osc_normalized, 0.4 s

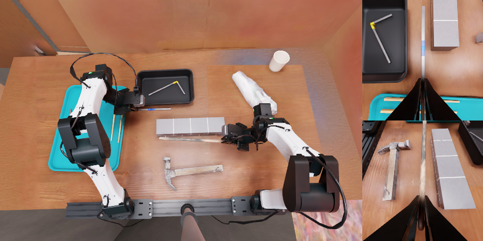R 249 -142 80, 4 70 -71, 100 -6 0, 11. L 396 226 96, -1 -47 -88, -100 1 1, 7. Camera 30 30 913, 35 0 -94, -3 -100 -1

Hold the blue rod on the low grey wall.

[-0.001, 0.032, -0.158, -0.044, -0.020, 0.043, 1.00, 0.010, 0.004, 0.008, 0.005, -0.011, -0.001, 1.00]
